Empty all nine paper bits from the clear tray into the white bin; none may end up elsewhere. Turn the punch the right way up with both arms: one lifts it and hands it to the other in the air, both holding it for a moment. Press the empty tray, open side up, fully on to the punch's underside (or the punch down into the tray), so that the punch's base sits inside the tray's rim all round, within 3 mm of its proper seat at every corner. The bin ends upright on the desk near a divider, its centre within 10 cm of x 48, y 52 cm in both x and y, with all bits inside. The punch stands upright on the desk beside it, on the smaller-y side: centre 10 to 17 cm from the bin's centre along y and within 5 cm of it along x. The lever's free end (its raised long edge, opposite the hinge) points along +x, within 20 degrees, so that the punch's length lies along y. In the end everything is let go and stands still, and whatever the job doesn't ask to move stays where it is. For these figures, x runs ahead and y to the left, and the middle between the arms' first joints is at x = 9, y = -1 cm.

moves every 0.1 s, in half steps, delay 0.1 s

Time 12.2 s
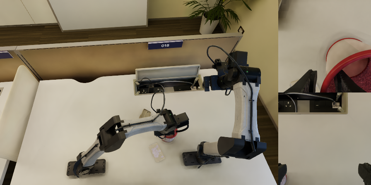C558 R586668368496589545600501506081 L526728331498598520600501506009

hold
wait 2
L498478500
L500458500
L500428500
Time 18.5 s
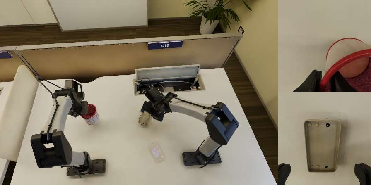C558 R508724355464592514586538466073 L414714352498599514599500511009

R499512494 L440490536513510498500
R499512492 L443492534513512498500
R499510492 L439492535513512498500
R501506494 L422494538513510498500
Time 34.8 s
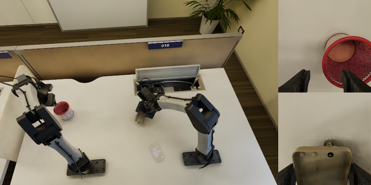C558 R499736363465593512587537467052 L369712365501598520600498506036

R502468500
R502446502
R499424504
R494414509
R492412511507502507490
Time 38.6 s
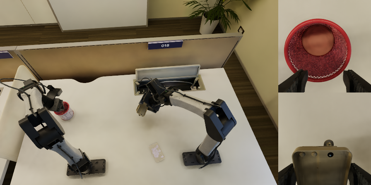C558 R502714367446582519574557463052 L383714359515597518597489481041

R490434519510498547490 L585482479508544487500
R493442515509500540490 L575484479506538489500
R494428519514498545490 L584480477508540487505
R490418523519496550490 L586478475511544486505
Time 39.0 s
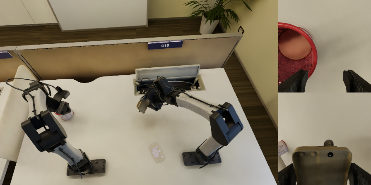C558 R503709369435572522563568463052 L392715357523596516592484464043

R492430519516496544490 L573482477508536487500
R492424523520494546490 L582482475508540487500
R491416525523492549490 L586484473509542485500
R492426519521492542490 L576484475506536487500
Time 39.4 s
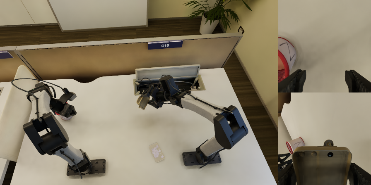C558 R504704372423559526550580466052 L403715353531594513583480447045

R496416520524490545490 L580482472507538485505
R494408519528488548490 L585484469509542485505
R497418516525488541490 L576486471506536487500
R499412518531486542490 L581484470507538485500
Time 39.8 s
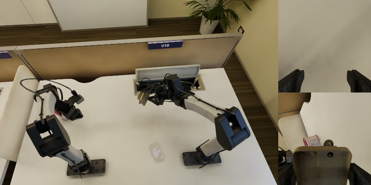C558 R505697376415544529536589471052 L413716350538592508570477432050

R499404518534484545490 L583486469507540483500
R500418512532484538490 L573486469505534485500
R504416513534482537490 L580486466505536483505
R503416515538480538490 L584486465507540483505
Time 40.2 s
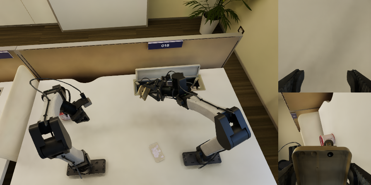C558 R506688379408526530522596482052 L422716347544590503556474421052

R504434511533482532490 L573486469505534485500
R508436514535482531490 L577488468505536483500
R508430512539478530490 L582488466506538481500
R508438510536482525490 L571490466505532485500
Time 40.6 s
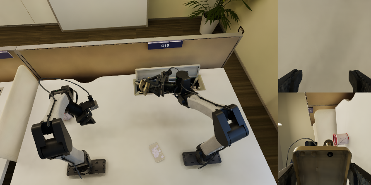C558 R507681382404510526509599495052 L433717343549587494539472412054

R510428512540480524490 L577488468507536483505
R512412514549478523490 L579488468508538481505
R510418512545482521490 L566488474507532483500
R514416513548482517490 L573492471507534483500
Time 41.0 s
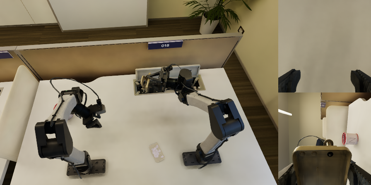C558 R508676385402499521500600506052 L442718340552584486522471407059

R513418508548482515490 L577494469508536481500
R511432508541484512490 L566494474505530483500
R513446506535488509490 L572494473506534481505
R512456502529490505490 L576498471504536480505
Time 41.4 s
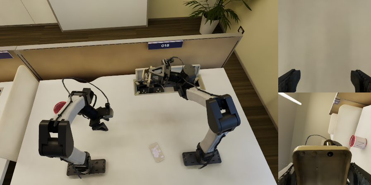C558 R509666388401489511492597524052 L453719336554581479503474404061

R509466504524492504490 L566500472501532484500
R509474504518496503490 L571504468499534482500
R508484503514498503490 L575504467501536482500
R508488503510500502490 L562502471501530484500
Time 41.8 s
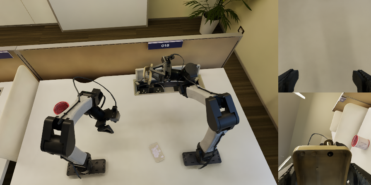C558 R510663387401488507490595529052 L463721333554579470483476405063

R507490505510500502490 L569502468501534482505
R507490507508502501490 L573502469501536482505
R505490507508502501490 L562502473499530484500
R503494505 L572500473501534482500
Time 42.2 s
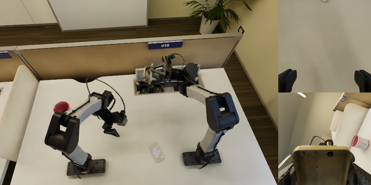C558 R510662388401487507490594532052 L473724327551576459463476410067

L577496480504536478500
L568492486504530480500
L573496479502532480505
L576496475502536480505
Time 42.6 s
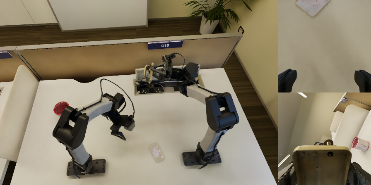C558 R510662388401487507490594533052 L482726324548574452448480417070

L565494479501530482500
L572496475502534480500
L575498471502536480500
L565496479501530482500
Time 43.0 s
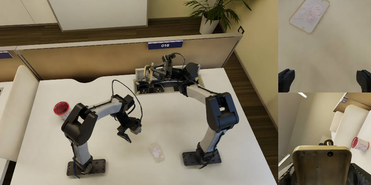C558 R510662388401487507490594534052 L492728322543572446433485427072

L568500472499534482505
L566498472499534482505
L562496475499530484500
L554496469497530485500
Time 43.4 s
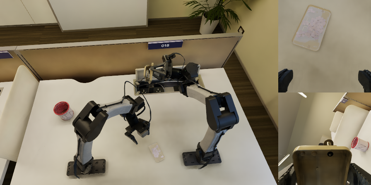C558 R510662388401487507490594534052 L503731319538571440421492440076

L544494472496526487500
L539492475494522489500
L531492473493520493500
L525490472493516495500
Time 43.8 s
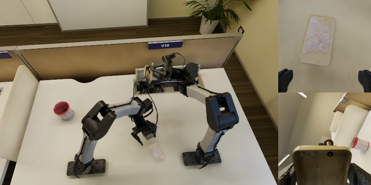C558 R510662388401487507490594534052 L509732318535570438415497448076

L517488477492512497500
L513486476492510497500
L515488476490510498500
L519488477491512496500
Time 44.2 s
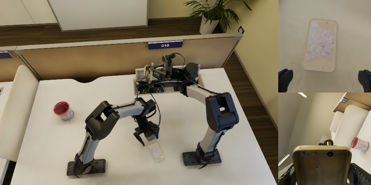C558 R510662388401487507490594534052 L511733317533570436412499453076

L519490475490512498500
L513488476492510499500
L506486477492506499500
L502484480492504501500
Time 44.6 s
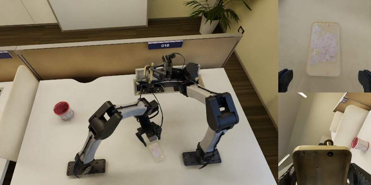C558 R510662388401487507490594534052 L514734316531569435410500457076

L501484482492504501500
L501484482492502501500
L501484482492502501500
L503488484492502501500
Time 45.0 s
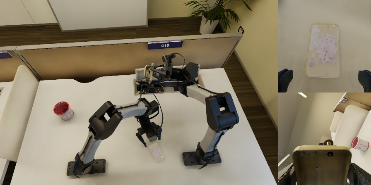C558 R510662388401487507490594533052 L514733315530569434409499458076

L502490490494502499500
L501494494
hold
hold
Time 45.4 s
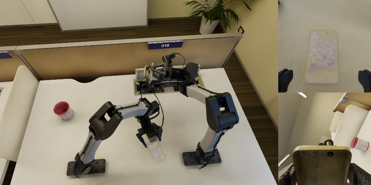C558 R510662388401487507490594533052 L514731314530567432409499459076

hold
hold
L498504500
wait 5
L508518487
L515528474
L519528475
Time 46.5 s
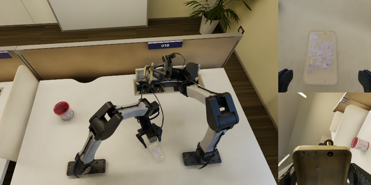C558 R510662388401487507490594533052 L514733312529567431409498459076

L522526480
L524524490
L522522490
L520520491
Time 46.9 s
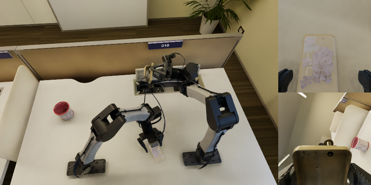C558 R510662388401487507490594533052 L516737308528567431408498460076

L517516495
L514516501
L512516502
L510516502
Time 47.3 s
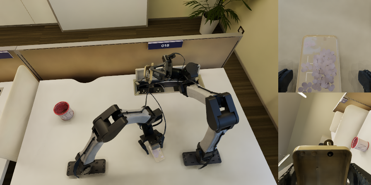C558 R510662388401487507490594533052 L517740307529567431408498460076

L510516502
L510514502
L508508501
L508506503
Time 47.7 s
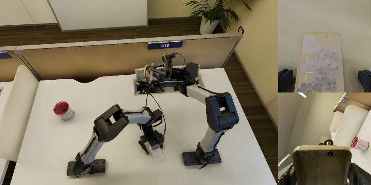C558 R510662388401487507490594533052 L517742307529566431409499460076

L506506503
L506506503
L504506503
L504506503
L504504503
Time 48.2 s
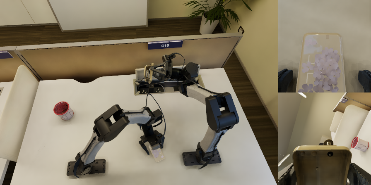C558 R510662388401487507490594533052 L518742307530566431409499459076

L502504502
L500504502
L500504502
L500504502
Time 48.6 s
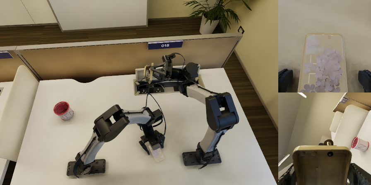C558 R510662388401487507490594533052 L518742307531566431409499459076

L500504502
L500504502
L500504502
L500504502
L500502502502500502473
L500500502502500502473
L496500499501500504486
L492500499
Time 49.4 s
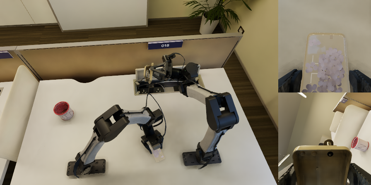C558 R510662388401487507490594533052 L519742307531566432409500458054

L494500499
L494500499
L494486499501502504506
L494470499
L494448499
L494426499
L498416502
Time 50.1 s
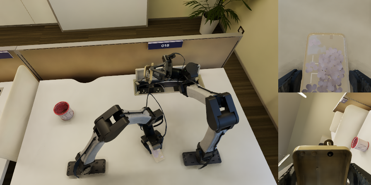C558 R510662388401487507490594533052 L518742307528568432409496459054

L502408500
L504418501499500492500
L504430499499500492500
L504444499499500492500
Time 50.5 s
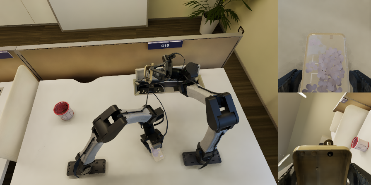C558 R510662388401487507490594533052 L517737307526568432409494459054

L506448501500500490500
L508448501500500488500
L508448501500500488500
L510452502500500488500
